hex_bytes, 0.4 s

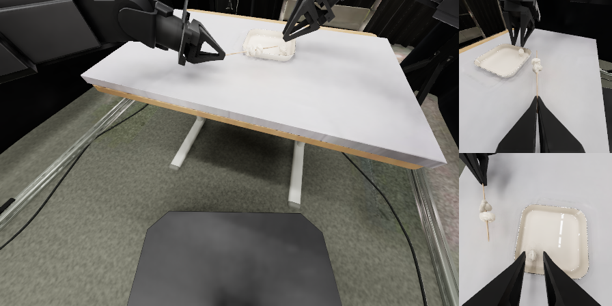R 156 172 469, -60 79 9, 14 0 99, 29. L -21 180 377, 88 44 15, 17 -1 -99, 1. Base. Camera 226, 1 86 51, 100 -1 0

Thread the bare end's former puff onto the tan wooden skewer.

73E7EA8D98047FA810B92800800800800800800FFF800800800
